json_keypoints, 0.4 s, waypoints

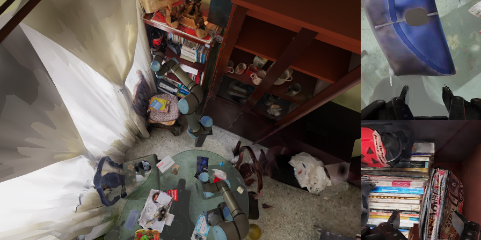R 253 -1083 618, -43 -90 -11, -4 -11 99, 80. L 156 94 56, 0 1 -100, -82 57 1, 54. Camera 366 152 2058, -6 -32 -94, -98 19 0
{"right": {"points": [304.8, -975.1, 631.3, 255.5, -1077.5, 568.3, 251.4, -1088.0, 667.3]}, "left": {"points": [156.3, 92.9, 175.8, 125.2, 114.7, 56.1, 186.2, 72.3, 55.6]}}

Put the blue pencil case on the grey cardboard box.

{"right": {"points": [373.3, -872.8, 624.9, 351.2, -961.7, 532.7, 334.1, -996.7, 624.6]}, "left": {"points": [156.2, 92.8, 175.8, 125.1, 114.7, 56.1, 186.2, 72.2, 55.6]}}
